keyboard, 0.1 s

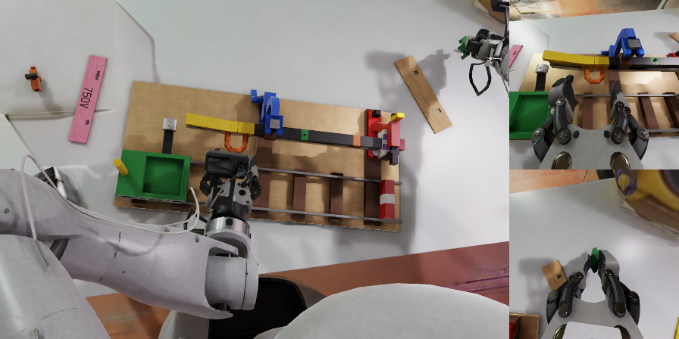R 613 786 515, 0 70 71, 100 1 0, 14. L 65 764 206, 9 40 91, 100 -3 -8, 63. Camera 868, 13 96 24, 99 -14 0

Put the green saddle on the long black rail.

R> a13 r1 s4 x14 L> a12 r7 w2 k2 q1
